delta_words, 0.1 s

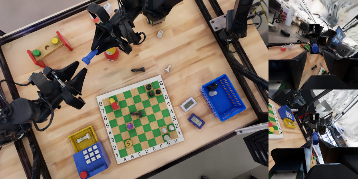R -116 506 181, -64 4 -77, -41 -86 31, 16. L -166 511 123, 65 -2 76, 65 -50 -57, 45. Camera 704, 0 99 11, 100 0 0

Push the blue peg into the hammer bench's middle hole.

R right 0 tipaway 0 close 15 L right 7 up 2 away 7 tipaway 0 open 1
